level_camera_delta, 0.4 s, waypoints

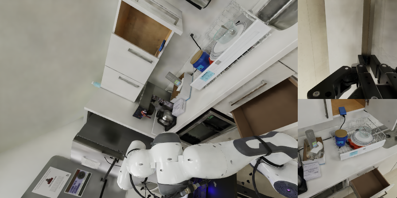R -58 844 494, 31 68 66, 30 -73 61, 17. Camera 574, -31 16 94, 46 89 0

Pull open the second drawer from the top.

R498497492497499500483
